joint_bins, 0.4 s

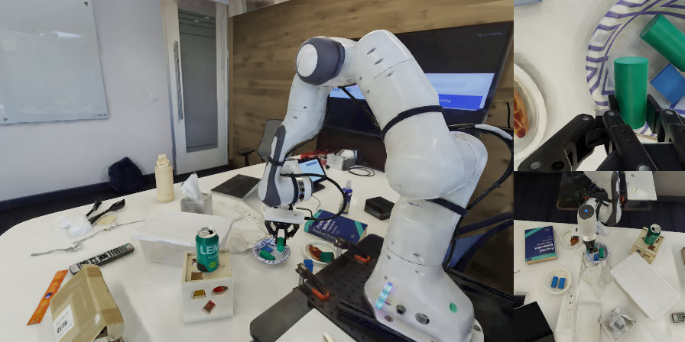R joints -6 42 -3 -136 15 177 27, 446 -95 56, -1 0 -100, 78 62 -1, 29. Camera -100 559 650, 69 -64 -34, -67 -74 4

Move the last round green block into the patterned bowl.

128 129 128 128 128 129 128 0
